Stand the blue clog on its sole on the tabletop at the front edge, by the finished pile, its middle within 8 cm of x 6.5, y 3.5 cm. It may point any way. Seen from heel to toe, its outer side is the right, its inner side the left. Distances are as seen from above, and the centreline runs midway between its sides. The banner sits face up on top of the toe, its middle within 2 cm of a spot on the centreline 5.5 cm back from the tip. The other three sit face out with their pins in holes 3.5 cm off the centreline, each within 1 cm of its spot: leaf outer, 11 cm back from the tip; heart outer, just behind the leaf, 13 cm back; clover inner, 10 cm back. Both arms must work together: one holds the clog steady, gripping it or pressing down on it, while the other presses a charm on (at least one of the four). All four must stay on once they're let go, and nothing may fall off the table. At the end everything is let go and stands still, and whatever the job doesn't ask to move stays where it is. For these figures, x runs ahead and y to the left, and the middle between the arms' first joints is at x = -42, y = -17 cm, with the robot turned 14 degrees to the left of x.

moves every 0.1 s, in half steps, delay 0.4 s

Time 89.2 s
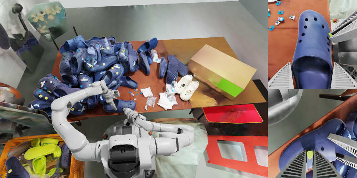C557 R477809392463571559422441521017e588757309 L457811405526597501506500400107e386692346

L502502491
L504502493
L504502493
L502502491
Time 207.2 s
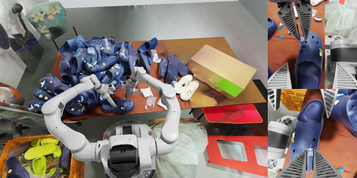C557 R480799416470593480471511595016e554716364 L457791404541591500514494401119e378687338

R504504501e489474506 L493514499
R503504503498502496490e488470508 L494512500503502503500
R504496511501502496490 L493514502503504503500
R502494510501500496490 L493514499
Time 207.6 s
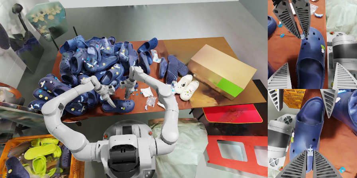C557 R480800416474594479471513595016e550713365 L456794404539592501512497401119e378688338

R503498505 L496508499
R505500504 L497506497
R506500502 L497504497
R507502501 L497504497
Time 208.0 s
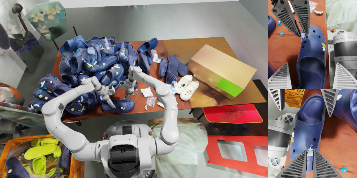C557 R480801416475594478472515595016e548710366 L455796405537593502510499400119e378688338

R509502502 L497504497
R509502502 L497504497
R509502502 L497504497
R509500502 L498504496
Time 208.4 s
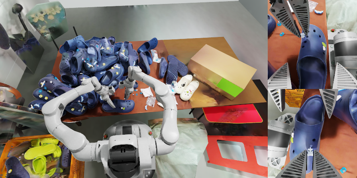C557 R479801416476594478472515595016e547710366 L455796405537593502510499400119e378688338

R509500502 L498502496
R509502502
R507502504
R507500504
R509500502
R509502502
R507502504
R507502504
R509502502
R509502502
